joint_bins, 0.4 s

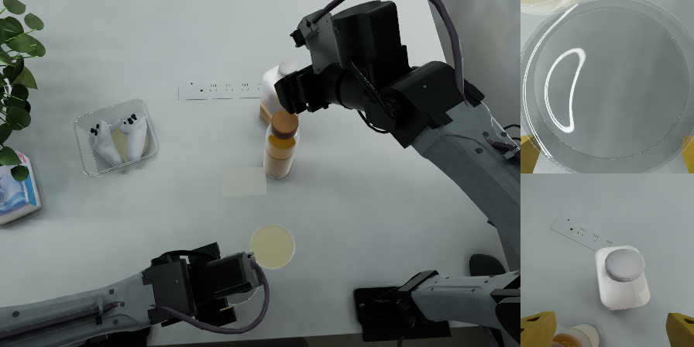R joints 29 89 85 -40 1 0, 385 -98 262, 64 35 -69, 48 -88 0, 70. L joints -76 80 39 -38 0 -1, 60 71 28, 5 -18 -98, -97 -25 0, 93. Camera 47 5 719, 34 -4 -94, -5 -100 3

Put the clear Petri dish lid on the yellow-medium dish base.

128 128 128 128 128 128 191 134 104 128 127 127 130 236
